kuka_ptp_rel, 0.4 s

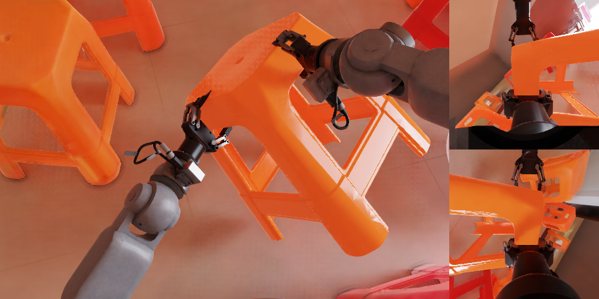R joints -113 -40 78 100 4 -11 -36, 646 -211 545, 66 18 -73, 54 57 62, 80. L joints 37 -65 11 -101 10 21 11, 609 -61 452, 78 -59 -19, -55 -52 -65, 79. Camera 124 26 1251, 42 -8 -90, -19 -98 0

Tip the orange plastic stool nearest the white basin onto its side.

R: PTP_REL {A1 -3.32, A2 -11.15, A3 -0.29, A4 -7.85, A5 -0.18, A6 3.83, A7 -7.39}
R: GRIP(39.5)
L: PTP_REL {A1 6.23, A2 -6.23, A3 -2.50, A4 0.49, A5 -4.38, A6 7.72, A7 -4.42}
L: GRIP(40.0)
